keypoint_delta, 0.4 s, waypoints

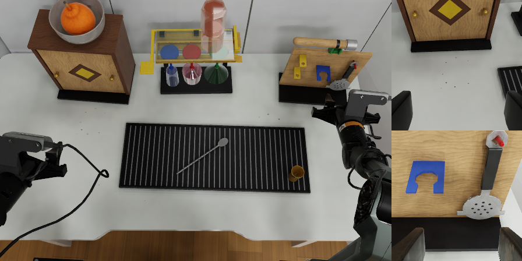R 388 855 452, 12 48 87, 99 -3 -12, 55. L -340 743 278, 11 57 81, 99 1 -14, 69. Camera 1001, 0 92 39, 100 0 0

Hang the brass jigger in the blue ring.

R427476409483590412493590415 L500500500504501499495500501
